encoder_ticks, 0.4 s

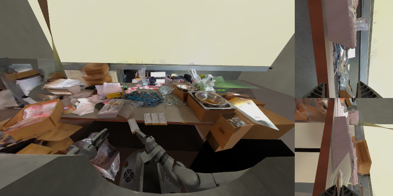R joints -65 -46 -92 -110 -50 -35 -32, 166 103 38, 73 68 -1, 0 0 100, 4. L joints 117 1 -41 -97 -83 57 -34, 154 325 40, 94 -33 0, 0 0 100, 38. Base. Camera -237 23 564, 86 0 -51, 0 -100 0
1312,1523,998,800,1476,1649,1689,4,3381,2061,1584,949,1105,2699,1658,38,0,0,2048

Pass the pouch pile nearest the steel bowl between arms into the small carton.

1367,1601,987,873,1476,1713,1721,2,3381,2061,1584,949,1105,2699,1658,39,0,0,2048
